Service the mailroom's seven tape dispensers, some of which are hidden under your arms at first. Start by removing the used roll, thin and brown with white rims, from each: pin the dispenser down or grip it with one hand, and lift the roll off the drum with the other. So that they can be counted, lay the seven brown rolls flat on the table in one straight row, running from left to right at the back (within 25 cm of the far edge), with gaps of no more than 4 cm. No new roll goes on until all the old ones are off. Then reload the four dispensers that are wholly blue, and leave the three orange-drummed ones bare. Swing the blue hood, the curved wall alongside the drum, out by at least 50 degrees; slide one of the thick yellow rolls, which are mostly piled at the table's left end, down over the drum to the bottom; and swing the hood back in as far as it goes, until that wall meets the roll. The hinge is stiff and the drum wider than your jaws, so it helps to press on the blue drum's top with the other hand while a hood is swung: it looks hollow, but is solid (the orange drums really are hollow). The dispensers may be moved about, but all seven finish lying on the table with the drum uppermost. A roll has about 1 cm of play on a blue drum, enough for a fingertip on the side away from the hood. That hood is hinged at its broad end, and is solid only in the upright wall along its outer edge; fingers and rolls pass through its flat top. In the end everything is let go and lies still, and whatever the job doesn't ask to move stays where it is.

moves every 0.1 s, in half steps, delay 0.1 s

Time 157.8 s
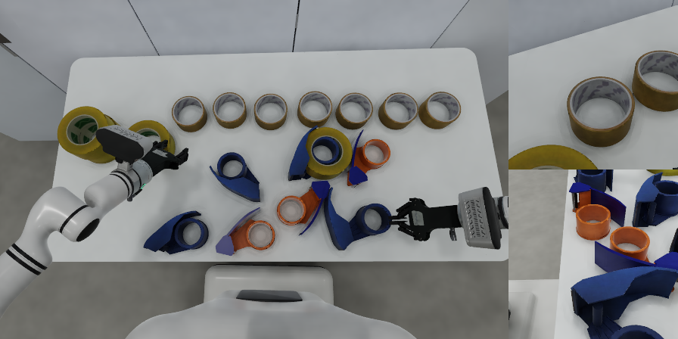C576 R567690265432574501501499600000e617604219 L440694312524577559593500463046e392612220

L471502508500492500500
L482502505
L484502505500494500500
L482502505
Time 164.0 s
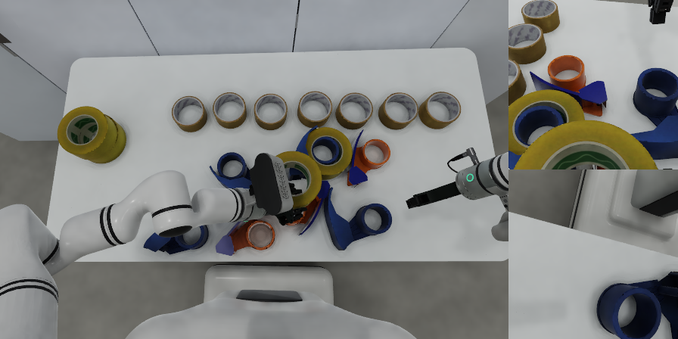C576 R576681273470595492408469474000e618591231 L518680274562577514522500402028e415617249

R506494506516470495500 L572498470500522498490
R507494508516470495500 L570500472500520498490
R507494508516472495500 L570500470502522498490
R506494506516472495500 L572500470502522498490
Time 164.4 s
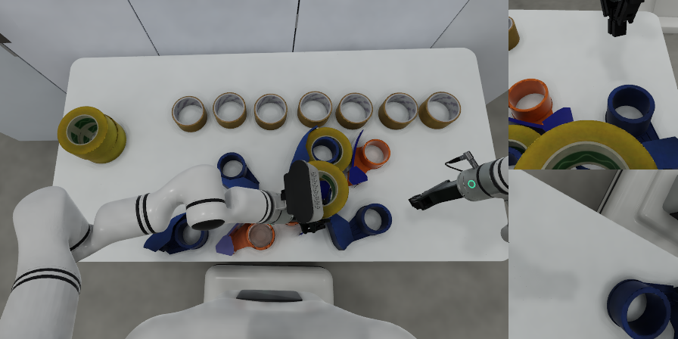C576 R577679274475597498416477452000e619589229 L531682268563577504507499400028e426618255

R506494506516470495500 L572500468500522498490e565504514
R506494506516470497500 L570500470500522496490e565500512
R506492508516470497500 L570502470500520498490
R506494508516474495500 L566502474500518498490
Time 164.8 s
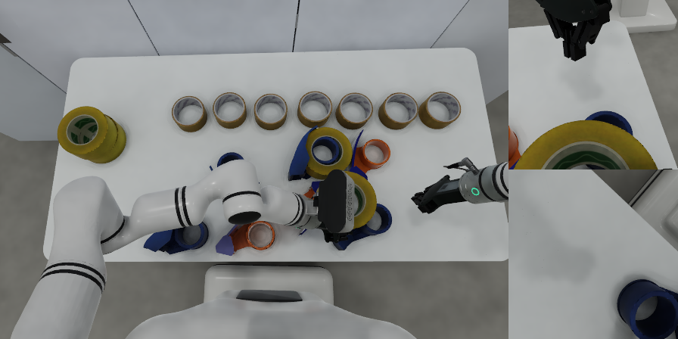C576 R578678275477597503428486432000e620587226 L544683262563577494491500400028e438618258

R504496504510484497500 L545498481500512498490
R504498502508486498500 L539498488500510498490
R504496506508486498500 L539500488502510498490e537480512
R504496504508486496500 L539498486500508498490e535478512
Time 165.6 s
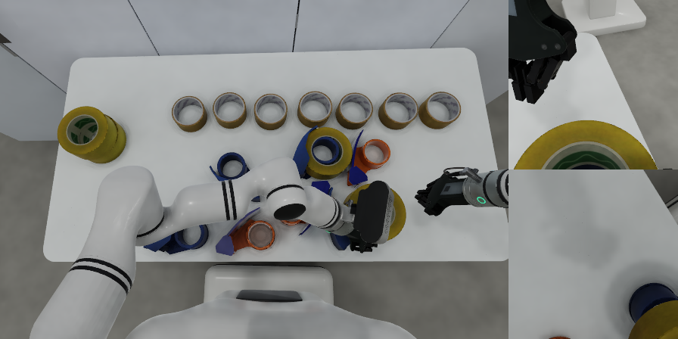C576 R579677276479597510444497417000e621586222 L557685256561577485477500403028e453613261

R502498502504494498500 L520494495500506498490e519478511
R502500502504496500500 L518498499
R502500502504494500500 L516500499502504498490
R502498502502494498500 L516498493500506498490
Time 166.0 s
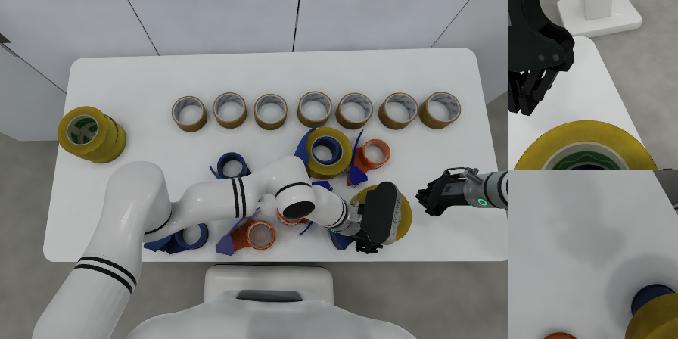C576 R579677276479597512447499415000e622585221 L560685255561577483474500403028e457611262

L512494499e510488505
L508494500e504488506
L504496502
L504496504
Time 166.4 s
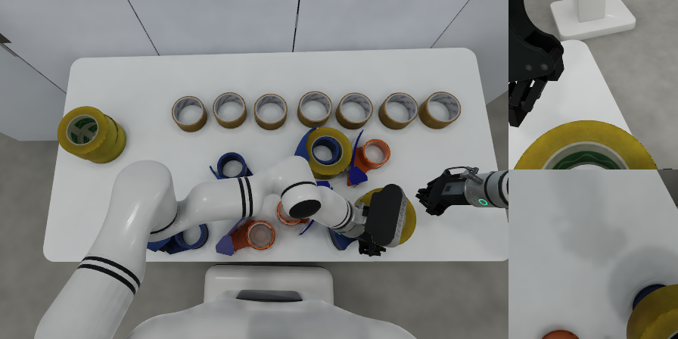C576 R579676277480597512449500414000e622585221 L561685254561577482472499404028e459610262

L504496504
L504496504
L502496502
hold
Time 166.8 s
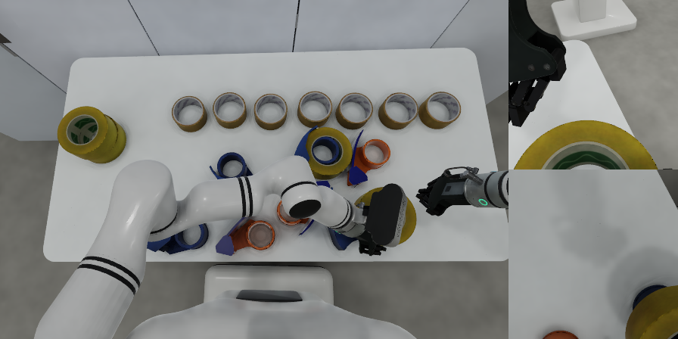C576 R580676277480597512449500414000e622585221 L561685254561577482472500404028e459610262

hold
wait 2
L501494486
L500488472
L499490450
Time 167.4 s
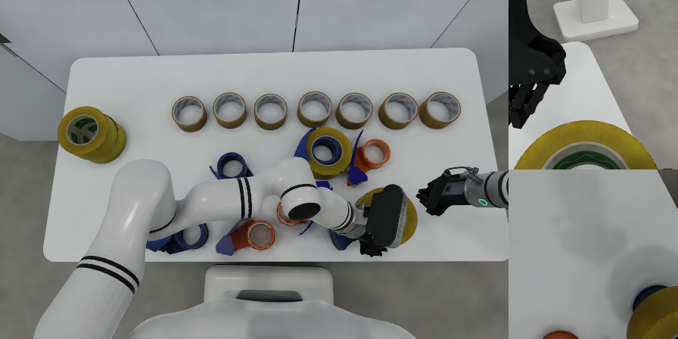C576 R580676277480597512449500414000e622585221 L562684253562577482473499404028e458609262

L498492438
L498498430e504484508
L498500432e510486507
L499508490
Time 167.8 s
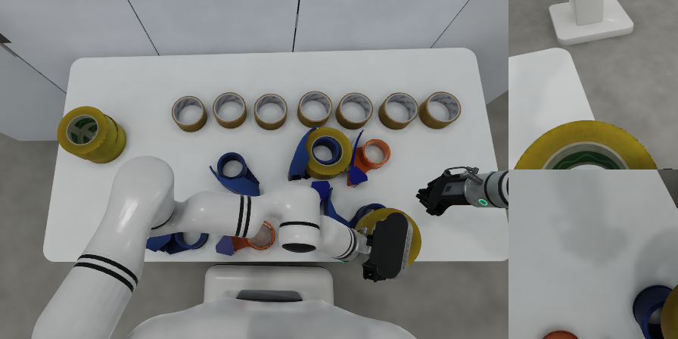C576 R580676277480597512449500414000e622585221 L562683241562577482474499403028e458608263

L501510542
L501516576
L501516576
L501524556
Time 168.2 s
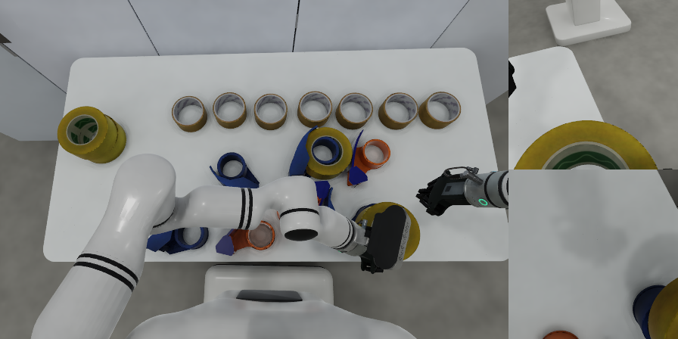C576 R580676277480597512449500414000e622585221 L562685248562577482471501404028e459607264

L500530538e510506495
L499532514e510506495
L500532506
L498536496
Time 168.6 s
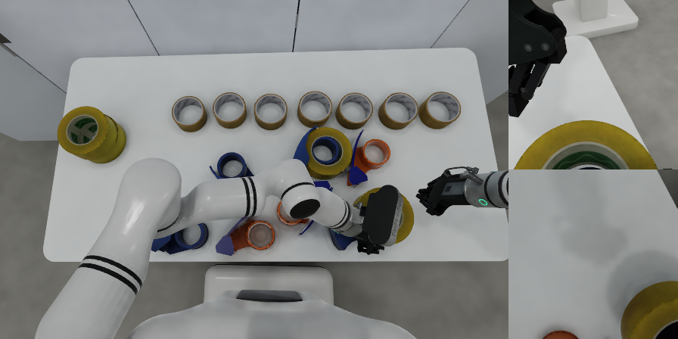C576 R580676277480597512449500414000e622585221 L562690255562577483472501404028e461609262

L496540494
L496542492
L497540488
L497536490e509510489
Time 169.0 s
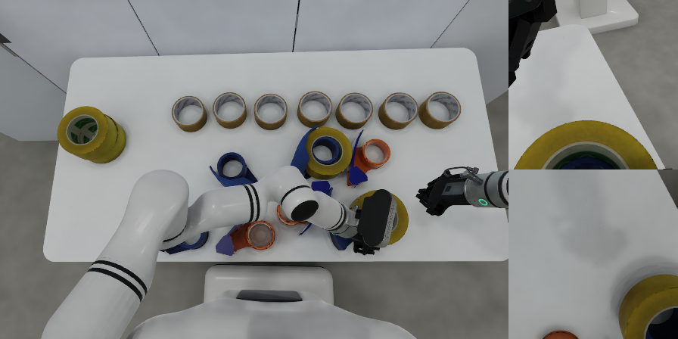C576 R580676277480597512449500414000e622585221 L562698254562577483472501404028e462613259

L498532494e511508491
L498520500500500500514
L500508498500500500508
L498504496498498500506
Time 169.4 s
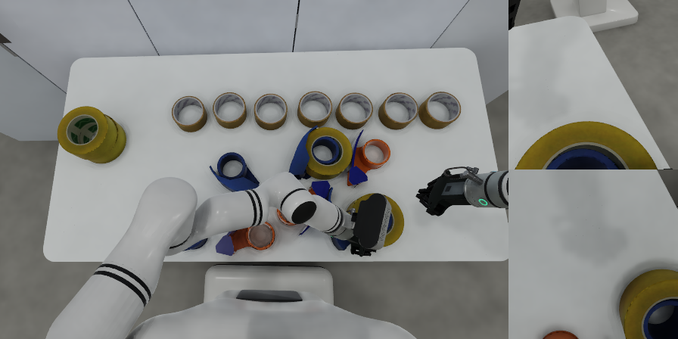C576 R580676277480597512449500414000e622585221 L562702253562576482472501404033e463615257

L498506498
L496492498
L494478498
L496460500e496456532
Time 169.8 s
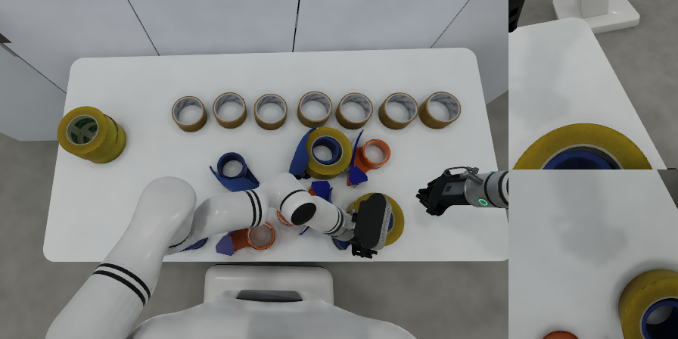C576 R580676277480597512449500414000e622585221 L562701253562576482474499404036e463614258

L496454502e498448534
L496472504
L496494502
L494504500
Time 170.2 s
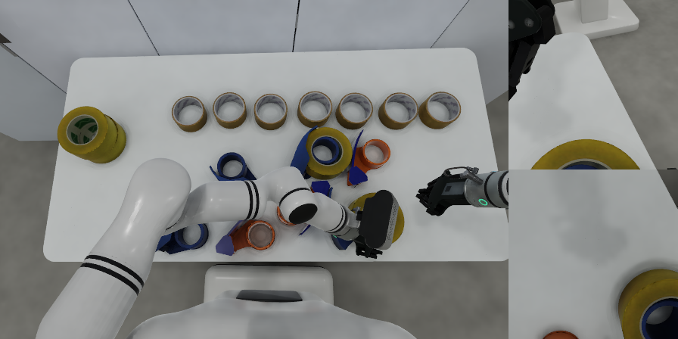C576 R580676277480597512449500414000e622585221 L562693253563576482473500404036e462607263

L496504500
L496504500
L496504500
L498502500
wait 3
R496506498500502504500 L492500504496492504464
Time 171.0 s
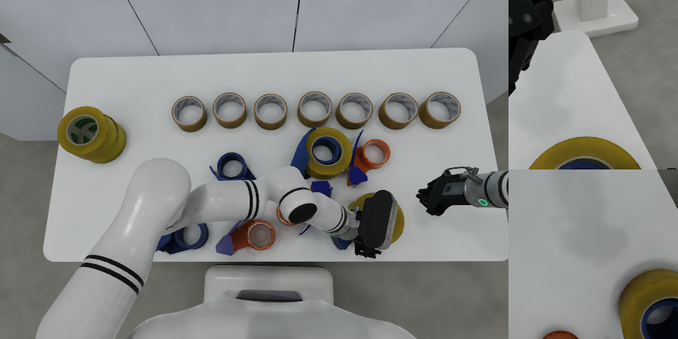C576 R580676277480597512449500414000e622585221 L562694253562576482473500404036e462606263

R490512493498504508500 L486500507494484508464
R487516491495506512500 L479496515493478510477
R487518491493508512500 L475494517491472511500
R487520487493510514500 L473492518489470511500
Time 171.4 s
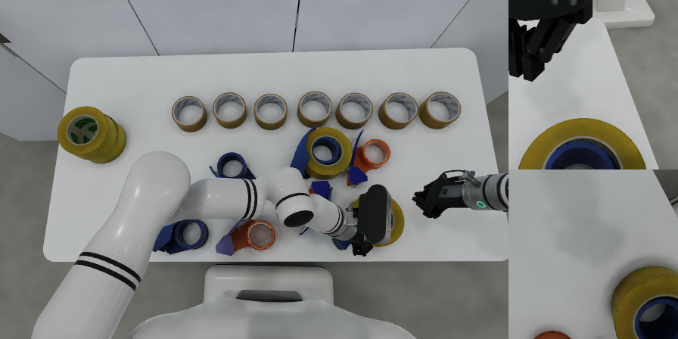C576 R578679275475596511448496415000e622587220 L558694255559579486489491401000e461602265

R485522485493508516500 L475490519491472509500e489474513
R485524483491510515500 L475490519492470507500e485482511
R483526485491510515500 L475490515490468507500
R483526483491510517500 L471492514491470509500
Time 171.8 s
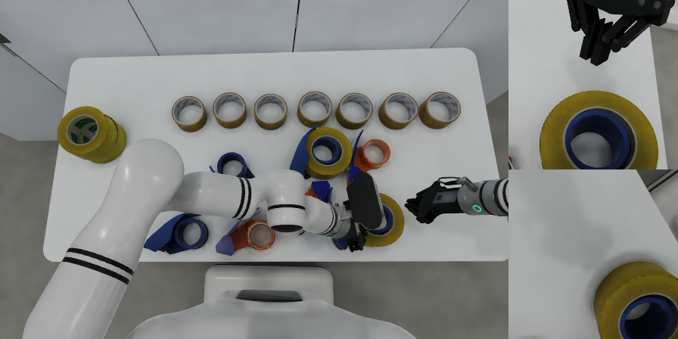C576 R575683272466594507444486418000e621592218 L552693258556583493515482403000e460596268

R483526483491510517500 L473490516492470507500e474508504
R483526485491512515500 L471492514492470507500e466526500
R483528485491512515500 L473492514490464505500
R483528487491510517500 L473492512490464505500
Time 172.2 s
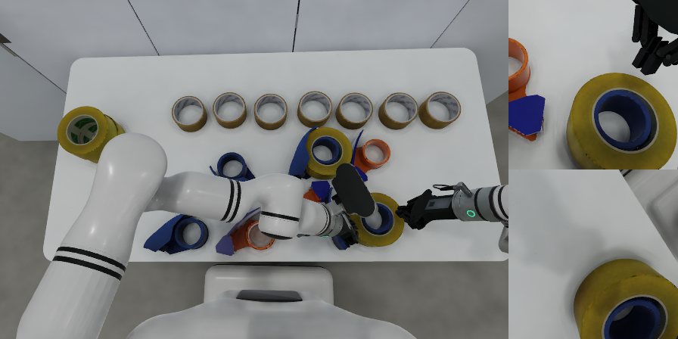C576 R571688269456590504442474423000e620597216 L547692262551586501539477411000e456597269

R481528487491510517500 L473492514492466506500
R481528491491510515500 L473492516492466504500e474524494
R482528493491510515500 L473492514492466504500e474528492
R484524499493506510500 L473498512492464502500
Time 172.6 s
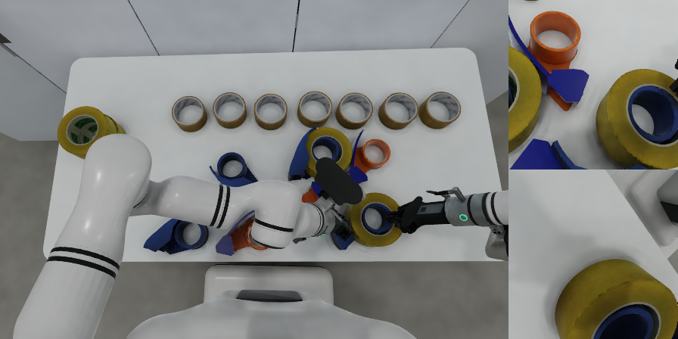C576 R567694266446584502441463428000e617603216 L541690266547588508562474426000e452600269

R486520501496504504500 L475500509492464502500
R486518501 L475504509492464502500
R490520501 L477508511494464500500
R492518502 L482516507494466500500
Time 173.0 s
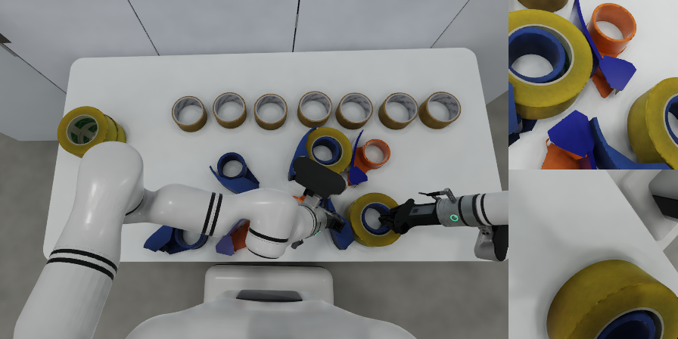C576 R564698266443582500441460430000e615607217 L535691269542589516581471448000e449604267

R494516502 L486522503492466500500
R498514500 L496528500494474498500
R502514500 L498532500498482498500
R504512496 L498536496498492500500
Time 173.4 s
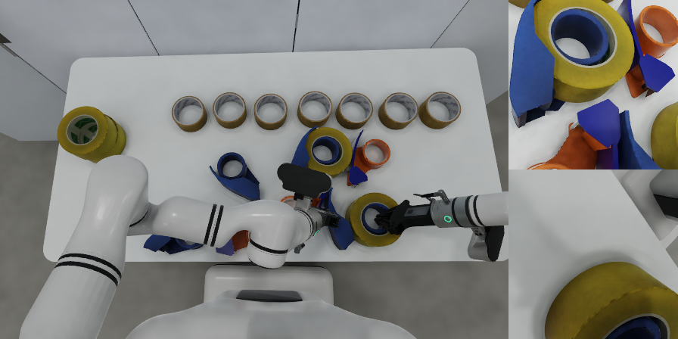C576 R563700266443582500441460430000e614609217 L532696271539590522589469468000e449610264

R506512492 L500538494
R504508494 L512522505
R504504498 L523506509
R504504498 L533498518
